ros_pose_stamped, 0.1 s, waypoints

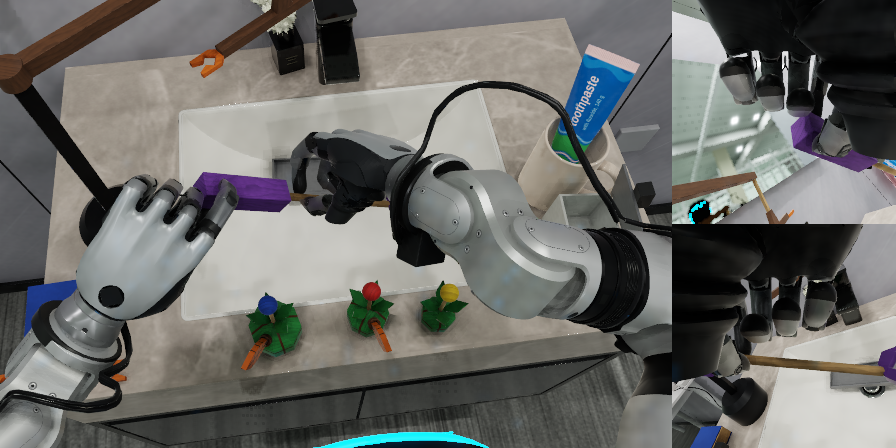R 321 42 225, -9 62 -78, -98 -18 -3, 6, tips -6 -88 145, -9 -110 144, 6 -80 107, 19 -83 99, 33 -86 91. L 303 107 269, 81 -44 -38, 9 -55 83, 21, tips -5 78 146, -8 113 144, 7 78 106, 19 80 98, 33 85 91. Camera 76 30 669, 44 -4 -90, -8 -100 0
right_pose: {position: {x: 0.3207, y: 0.0422, z: 0.2248}, orientation: {x: -0.728, y: 0.599, z: 0.248, w: 0.224}}
right_gripper: {position: 0.0060}
right_thumb: {thumb_x: -0.0057, thumb_y: -0.0879, thumb_z: 0.1449}
right_index: {index_x: -0.0094, index_y: -0.1099, index_z: 0.1436}
right_middle: {middle_x: 0.0059, middle_y: -0.0804, middle_z: 0.1067}
right_ring: {ring_x: 0.0194, ring_y: -0.0830, ring_z: 0.0986}
right_little: {little_x: 0.0332, little_y: -0.0864, little_z: 0.0913}
left_pose: {position: {x: 0.3031, y: 0.1065, z: 0.2687}, orientation: {x: 0.793, y: 0.252, z: 0.386, w: 0.399}}
left_gripper: {position: 0.0206}
left_thumb: {thumb_x: -0.0048, thumb_y: 0.0776, thumb_z: 0.1456}
left_index: {index_x: -0.0081, index_y: 0.1134, index_z: 0.1442}
left_middle: {middle_x: 0.0067, middle_y: 0.0777, middle_z: 0.1060}
left_ring: {ring_x: 0.0190, ring_y: 0.0801, ring_z: 0.0979}
left_little: {little_x: 0.0329, little_y: 0.0848, little_z: 0.0907}

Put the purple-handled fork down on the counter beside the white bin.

right_pose: {position: {x: 0.3207, y: 0.0416, z: 0.2236}, orientation: {x: -0.727, y: 0.600, z: 0.250, w: 0.222}}
right_gripper: {position: 0.0000}
left_pose: {position: {x: 0.3033, y: 0.1069, z: 0.2686}, orientation: {x: 0.793, y: 0.253, z: 0.386, w: 0.397}}
left_gripper: {position: 0.0074}
left_thumb: {thumb_x: -0.0051, thumb_y: 0.0762, thumb_z: 0.1460}
left_index: {index_x: -0.0080, index_y: 0.1133, index_z: 0.1442}
